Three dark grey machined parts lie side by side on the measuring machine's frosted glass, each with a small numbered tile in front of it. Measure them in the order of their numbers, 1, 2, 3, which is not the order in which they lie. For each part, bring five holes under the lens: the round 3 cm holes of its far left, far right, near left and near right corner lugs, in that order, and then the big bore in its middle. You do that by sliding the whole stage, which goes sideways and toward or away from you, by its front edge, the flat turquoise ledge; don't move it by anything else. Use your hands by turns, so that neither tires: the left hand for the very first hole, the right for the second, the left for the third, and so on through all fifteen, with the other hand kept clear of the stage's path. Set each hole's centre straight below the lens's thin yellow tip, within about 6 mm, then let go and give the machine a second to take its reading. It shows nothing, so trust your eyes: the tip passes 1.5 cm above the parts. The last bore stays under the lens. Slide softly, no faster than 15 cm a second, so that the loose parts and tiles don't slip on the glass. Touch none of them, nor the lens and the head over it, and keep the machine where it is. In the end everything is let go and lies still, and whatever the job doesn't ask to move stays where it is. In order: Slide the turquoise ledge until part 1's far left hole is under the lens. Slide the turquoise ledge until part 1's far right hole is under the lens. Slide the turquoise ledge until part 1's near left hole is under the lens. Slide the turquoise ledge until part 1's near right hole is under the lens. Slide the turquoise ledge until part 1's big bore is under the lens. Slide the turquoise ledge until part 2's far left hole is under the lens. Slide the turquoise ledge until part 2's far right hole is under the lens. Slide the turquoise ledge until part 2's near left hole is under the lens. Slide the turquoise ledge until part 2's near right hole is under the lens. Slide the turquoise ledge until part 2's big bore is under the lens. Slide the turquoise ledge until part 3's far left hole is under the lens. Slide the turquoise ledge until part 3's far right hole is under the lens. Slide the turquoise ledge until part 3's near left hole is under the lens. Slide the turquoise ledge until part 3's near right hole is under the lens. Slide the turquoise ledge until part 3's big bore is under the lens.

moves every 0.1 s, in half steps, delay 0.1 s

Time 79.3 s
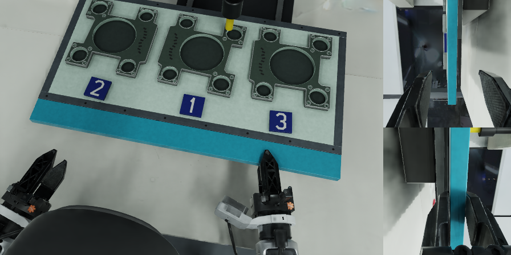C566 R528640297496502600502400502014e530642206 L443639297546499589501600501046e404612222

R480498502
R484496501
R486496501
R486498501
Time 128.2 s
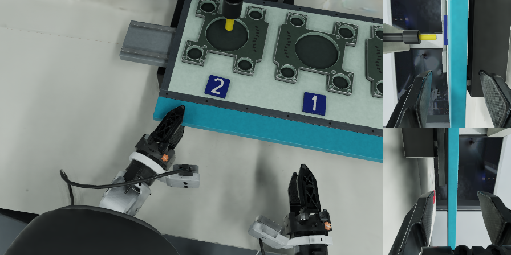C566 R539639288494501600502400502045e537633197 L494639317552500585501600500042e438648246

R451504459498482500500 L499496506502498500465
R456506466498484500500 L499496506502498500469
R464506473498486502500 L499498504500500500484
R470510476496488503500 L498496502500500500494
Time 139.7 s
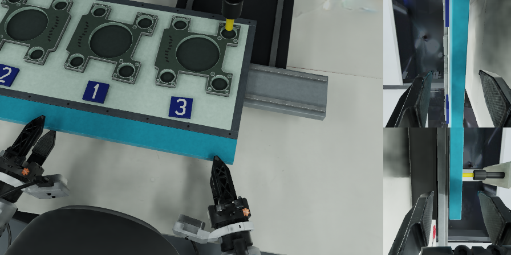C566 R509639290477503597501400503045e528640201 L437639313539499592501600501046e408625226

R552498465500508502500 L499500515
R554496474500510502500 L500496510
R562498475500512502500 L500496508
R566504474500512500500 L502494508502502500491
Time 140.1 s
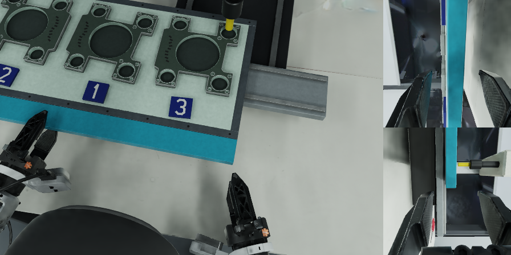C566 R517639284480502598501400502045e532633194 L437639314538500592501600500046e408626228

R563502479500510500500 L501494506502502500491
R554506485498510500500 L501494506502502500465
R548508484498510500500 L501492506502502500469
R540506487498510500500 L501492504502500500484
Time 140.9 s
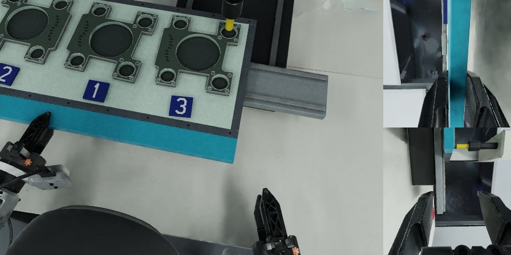C566 R526638279484500599502400500045e535627190 L437639316538499593501600500014e408627230

R522508495496506499500 L543498530
R520508496496506499500 L552498534
R518510496496506499500 L554496534
R518510496496506499500 L554498534
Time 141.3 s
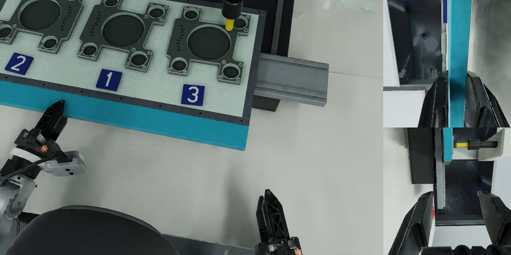C566 R527638279484500599503400501045e535626190 L444639323537500593501600500014e411632236

R518510496498506498500 L554498534
R514506499498506498500 L556496533
R510504500 L556496533
R506502499 L558496533
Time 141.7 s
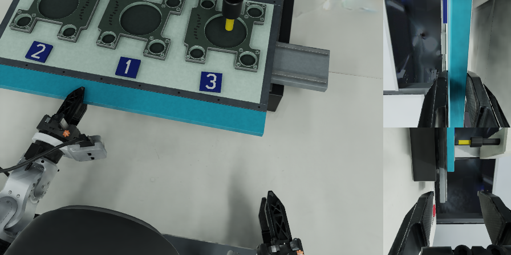C566 R528639279486502599502400502045e535626189 L452639329537500593501600499014e415636244

L554496532
L541496520
L536496517
L536496515
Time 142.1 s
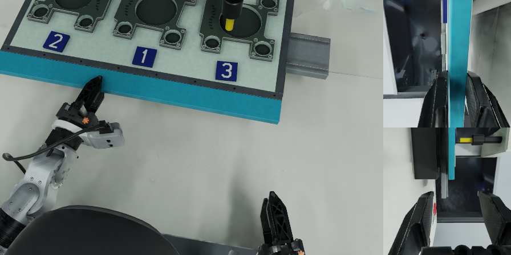C566 R528640279486502599502400502045e535626189 L457639334537500593501600499014e419639250

Re490506500 L534496515
Re490506500 L531496512
L529496510
L528496508
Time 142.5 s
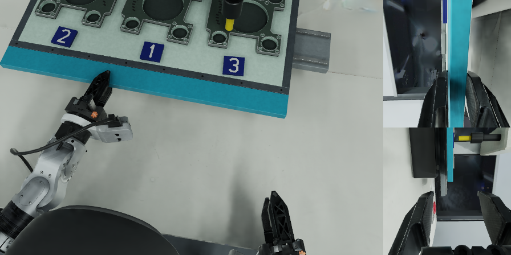C566 R529639279487501599503400502045e534626189 L461639337537500593501600500014e422640253

L526496507
L526494507
L526494507
L526494505
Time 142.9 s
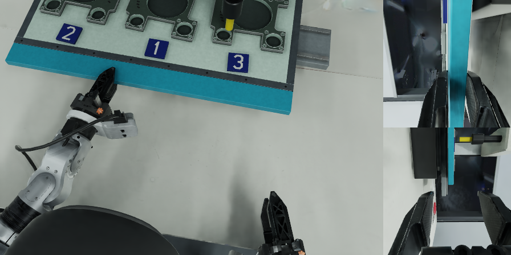C566 R529640279487502599502400502045e534626189 L463639338537500593501600500014e423640255

L521494502
L518494500
L516494499
L516494499
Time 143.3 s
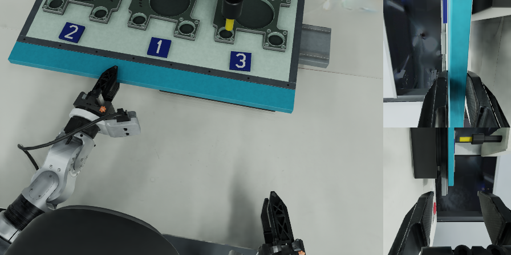C566 R529639279487502599502400502045e534626189 L463639339537500593501600500014e424640255

L516494499
L516494499
L514494499
L512496498
L510496498
L510496498
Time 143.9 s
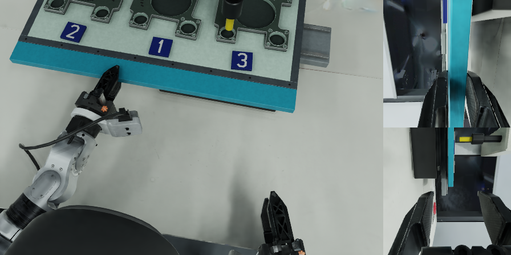C566 R529639279487502599502400502045e534626189 L464639339537500593501600500014e424641256

L508496498
L506496499
L504496499
L504496499
L502496500
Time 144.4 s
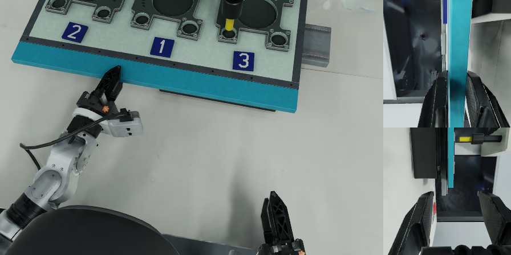C566 R529639279487502599502400502045e534627189 L465639339538500593501600499014e424641256

hold
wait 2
R504500518 L500498500502500500533
R507500533 L500496500502500500533
R512500555 L480502500500492500523
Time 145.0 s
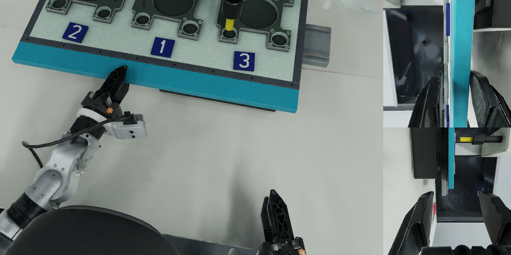C566 R529639282486501599501400501045e535629192 L468637338543498590502600501042e424641256

R514504568 L476508493498492500500
R511506553 L481506490498494500500
R513508552 L482504483
R515506562 L483504477498498502500
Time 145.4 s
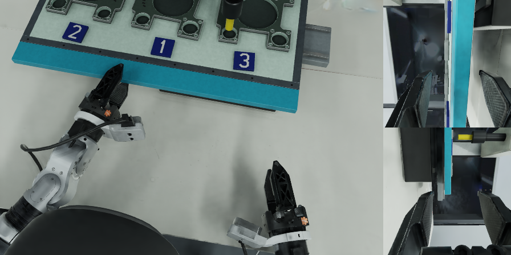C566 R531639292486502599501400502045e539635202 L467637336541498591502600501046e423641254

R514502567 L482506475
R516508566 L484504471498502502500
R517508570 L482506465498502500500
R516506566 L483504467500504500500
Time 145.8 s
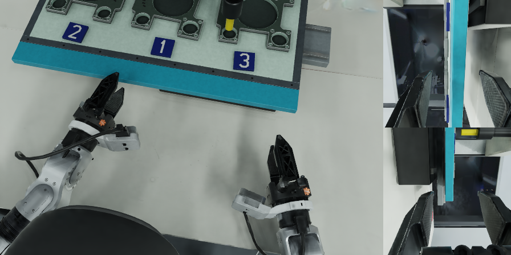C566 R533638305486501599501400501045e542639214 L465638330543499590501600500046e421640250

R516508568 L485502468500504500500
R517506572 L486504470500506500500
R516504566 L486504472498506500500
R513506552 L487504476498504500500
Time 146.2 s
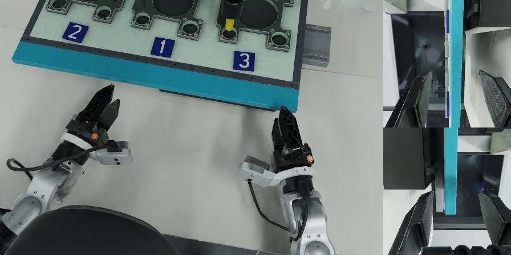C566 R537639317487502599501400502045e544640225 L464638325547499588501600501046e417638245

R508502537 L488504482498504500500
R506498527 L487506486
R504494518502500502491 L488508490498502500500
R501492512502498502491 L488508490
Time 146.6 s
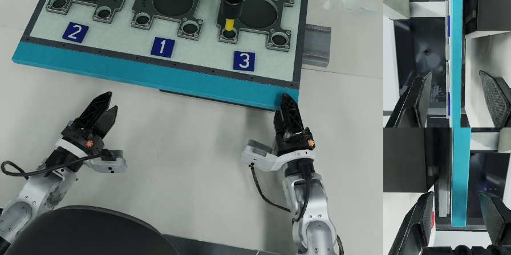C566 R538641322487504599502400505042e544640231 L463637322551498586501600502046e415637243

R500488508504498501465 L489508494
R499488506504498499469 L487510499
R501486506504500499483 L488508501
R501494504500500498494 L488510501
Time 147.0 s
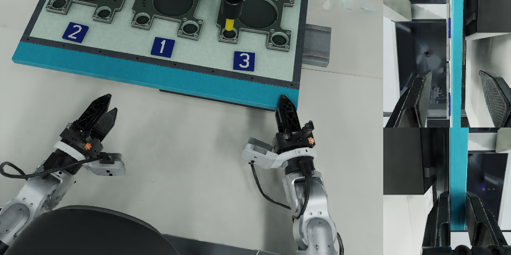C566 R538640323487502599502400502014e544640232 L463637321552497586502600502046e414636242

R501494504500500500494 L488510501496496501500
R501494504500500500493 L488512501496496501500
R501494504 L490508502
R500494502 L492506502
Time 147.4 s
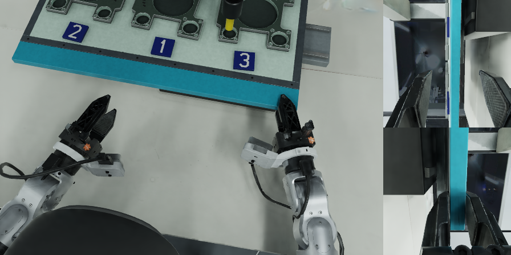C566 R538640323487503599502400503014e544640232 L463638321551498586501600501046e414636242

R490496502 L496504501
R480496504 L498504500
R462496504
R448496505
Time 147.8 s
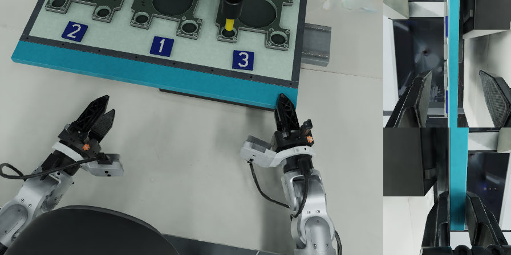C566 R536640324488503599503400504014e543640232 L462638321551499586501600501046e414636242

R438496505
R431496504
R427496503
R431496502502494498490
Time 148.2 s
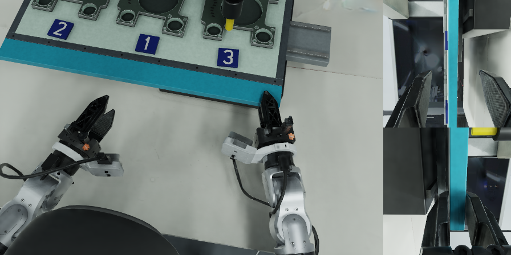C566 R528640325490504599503400504014e538643234 L462638321551499586501600501046e414636242

R447494501502494498490
R451494500504494499490
R453496500504494499490
R457494499504494499490
